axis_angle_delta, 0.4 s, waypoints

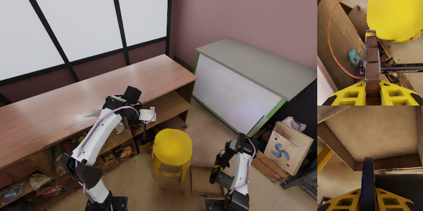R 296 -428 -205, -28 30 -91, -45 -88 -15, 13. L 353 133 356, 37 -30 -88, -92 1 -39, 12. Camera -79 33 940, 67 2 -74, 3 -100 0

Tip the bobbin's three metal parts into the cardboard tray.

right position: -1.7 -0.8 -6.8; rotation: -1.00 0.05 0.03 15.5; gripper: 0.0
left position: 0.0 0.0 0.0; gripper: 0.0
